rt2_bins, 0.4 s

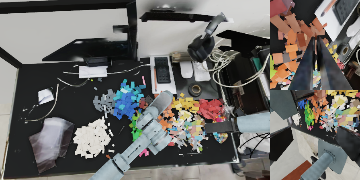R 483 -217 187, 1 71 -71, 0 -71 -71, 88. L 612 -60 57, 37 -32 -87, 60 -64 48, 2. Camera 432 72 810, 31 -3 -95, -5 -100 1

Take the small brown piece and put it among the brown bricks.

0 128 128 128 128 128 128 1 125 131 112 128 128 128 255
